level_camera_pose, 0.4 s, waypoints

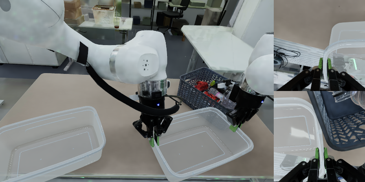R 405 454 375, 4 99 -11, 94 0 34, 12. L 86 453 298, 13 92 -37, 94 0 34, 13. Camera 552, 4 62 78, 100 -6 0
R601614344504599489594500534012 L522613325513592463594500534013

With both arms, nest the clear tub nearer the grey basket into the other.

R600612343504599488594500534000 L521611324513592463594500534000
